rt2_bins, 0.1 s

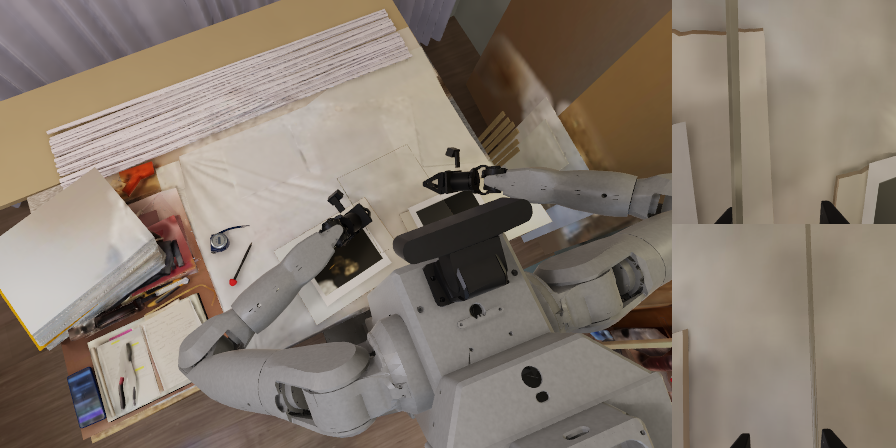R 403 -248 78, 45 61 -65, 7 -75 -65, 26. L 378 -16 77, 28 -59 -76, 12 -76 64, 30. Camera 94 198 1228, 24 -10 -97, -36 -93 1

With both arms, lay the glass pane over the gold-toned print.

0 124 138 127 128 128 129 194 123 138 128 129 128 128 184
